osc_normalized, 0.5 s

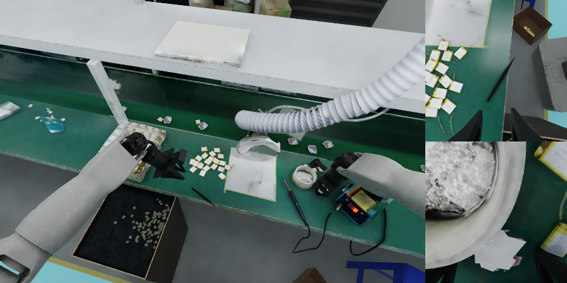R 544 -425 12, 0 1 -100, 59 -81 -1, 75. L 515 167 173, -8 -64 -77, -99 13 0, 28. Base. Camera 160 57 860, 59 0 -80, 1 -100 1

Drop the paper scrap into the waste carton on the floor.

[0.019, 0.007, 0.020, 0.016, -0.002, -0.007, -0.33, 0.000, 0.000, 0.000, 0.000, 0.000, 0.000, 0.37, 0.000, 0.000, 0.000]
